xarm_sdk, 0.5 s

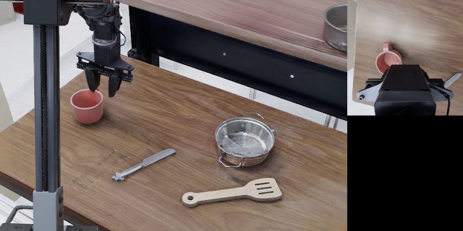R 330 213 80, -1 8 -100, 26 -96 -8, 30. Camera -173 -265 589, 64 42 -64, 55 -83 0
arm.set_servo_cartesian([330.3, 213.2, 79.9, -175.4, -0.4, 14.8])
arm.set_gripper_position(449)

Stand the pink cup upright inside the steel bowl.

arm.set_servo_cartesian([329.1, 221.8, 70.0, -174.9, -0.4, 16.3])
arm.set_gripper_position(459)
